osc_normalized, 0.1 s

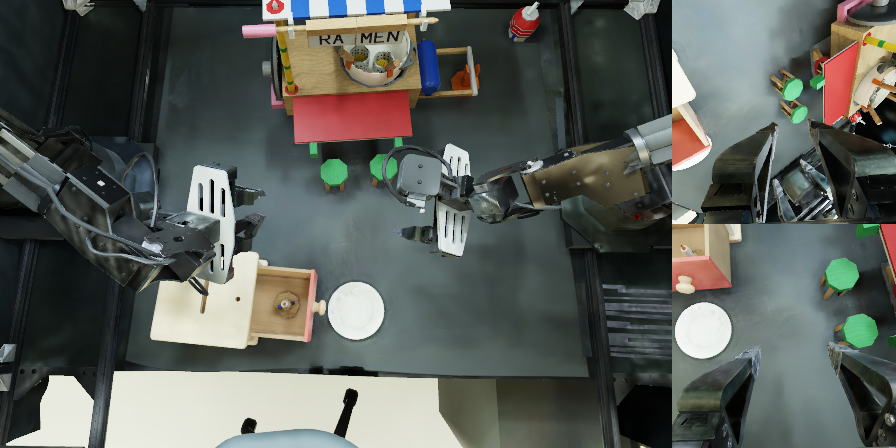R -63 -67 154, 6 61 -79, 99 -11 -1, 59. L -73 146 205, 51 -30 -80, 82 -9 56, 26. Camera -239 26 818, 22 1 -97, 2 -100 -1

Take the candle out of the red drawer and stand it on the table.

[0.068, -0.044, 0.018, -0.006, 0.001, -0.012, -1.00, -0.050, -0.011, -0.036, 0.027, 0.057, 0.023, 0.11]
